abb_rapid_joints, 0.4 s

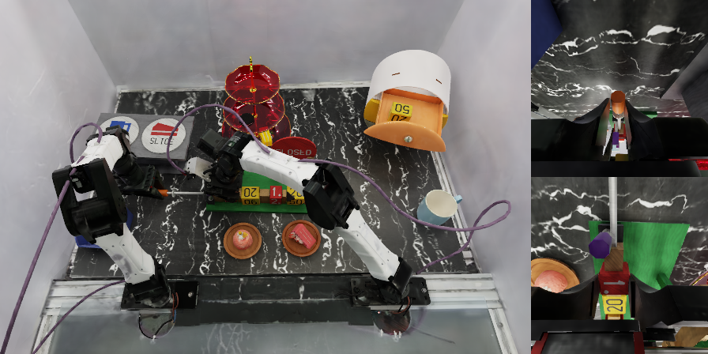R joints 56 139 126 -60 -11 -31, 284 126 51, 1 35 -94, 100 -4 0, 42. L joints 17 103 69 -59 5 -71, 292 342 45, -3 -10 -99, 100 -4 -2, 20. Camera -189 3 940, 51 1 -86, -1 -100 -2
T_ROB_R: MoveAbsJ [55.9,138.8,126.4,-59.8,-11.1,-30.9], vmax, fine, tool0;
T_ROB_R: g_MoveTo 42.0;
T_ROB_L: MoveAbsJ [17.4,103.1,68.9,-59.5,5.4,-71.0], vmax, fine, tool0;
T_ROB_L: g_MoveTo 19.7;

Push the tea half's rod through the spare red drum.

T_ROB_R: g_MoveTo 30.5;
T_ROB_L: MoveAbsJ [16.6,102.3,68.3,-59.0,5.9,-72.0], vmax, fine, tool0;
T_ROB_L: g_MoveTo 10.8;
